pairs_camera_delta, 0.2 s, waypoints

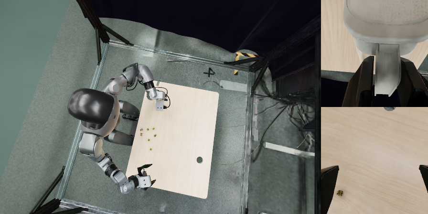R -47 381 769, 75 -10 65, 23 96 -13, 82. L -5 -63 952, -3 2 100, -100 -6 -3, 20. Camera 1043, 0 -20 -98

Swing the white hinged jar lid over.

R: position x=-2 y=-32 z=+8 rotation rx=-0.8 ry=-0.8 rz=-8.3 | L: position x=+0 y=+14 z=-15 rotation rx=-8.9 ry=+1.6 rz=-0.6 grip=-20
